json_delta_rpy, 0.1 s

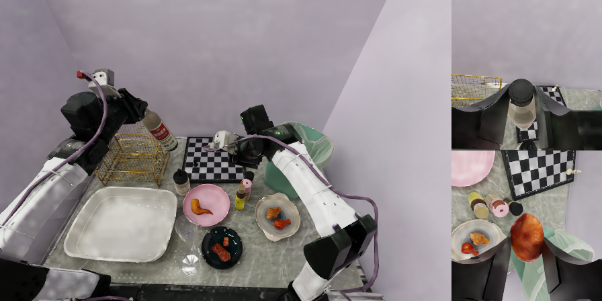R 376 -136 289, 51 33 -79, 86 -11 50, 42. L 449 222 444, 99 -11 5, -12 -97 22, 32. Camera -99 -64 803, 70 0 -71, 3 -100 2

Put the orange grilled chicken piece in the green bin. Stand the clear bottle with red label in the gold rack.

{"right": {"position": {"x": 2.8, "y": -12.0, "z": 9.1}, "rotation": {"roll": 1.2, "pitch": -1.1, "yaw": -1.1}, "grip": 0.00}, "left": {"position": {"x": 1.3, "y": 12.5, "z": 6.0}, "rotation": {"roll": -0.9, "pitch": -0.2, "yaw": 0.6}, "grip": 0.00}}
